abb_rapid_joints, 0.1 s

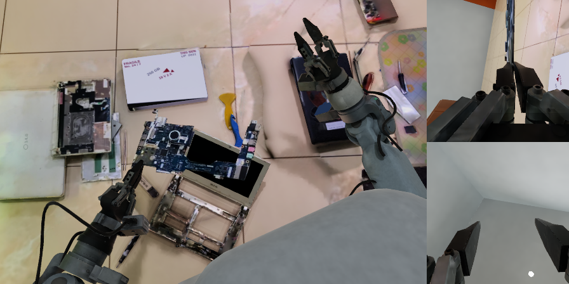R joints -82 68 39 89 -111 -22 56, 454 -306 481, 77 33 54, -57 73 37, 59. L joints 20 -3 75 -126 28 1 -36, 330 119 415, 67 -72 -18, -32 -6 -94, 5. Camera 115 44 1202, 24 -11 -96, -39 -92 0
T_ROB_R: MoveAbsJ [-82.2,67.7,39.4,88.7,-111.1,-22.1,55.8], vmax, fine, tool0;
T_ROB_R: g_MoveTo 58.8;
T_ROB_L: MoveAbsJ [20.1,-2.8,75.3,-126.1,27.8,1.4,-35.8], vmax, fine, tool0;
T_ROB_L: g_MoveTo 4.5;

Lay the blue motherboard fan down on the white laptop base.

T_ROB_R: MoveAbsJ [-83.4,66.5,41.5,89.1,-112.5,-20.4,53.7], vmax, fine, tool0;
T_ROB_R: g_MoveTo 60.2;
T_ROB_L: MoveAbsJ [22.4,-3.2,77.5,-121.8,31.1,0.3,-39.3], vmax, fine, tool0;
T_ROB_L: g_MoveTo 0.0;
